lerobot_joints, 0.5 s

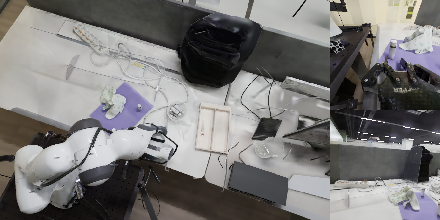R joints -55 47 1 -118 39 100 9, 314 -166 25, 9 92 -37, 100 -10 1, 51. Camera 172 -488 1243, 29 10 -95, 32 -95 0
{"j1.pos": -54.6, "j2.pos": 47.2, "j3.pos": 0.9, "j4.pos": -117.6, "j5.pos": 38.8, "j6.pos": 100.4, "j7.pos": 9.2, "grip.pos": 57}

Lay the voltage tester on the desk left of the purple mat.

{"j1.pos": -54.5, "j2.pos": 33.7, "j3.pos": 0.3, "j4.pos": -118.5, "j5.pos": 31.1, "j6.pos": 94.2, "j7.pos": 5.8, "grip.pos": 57}
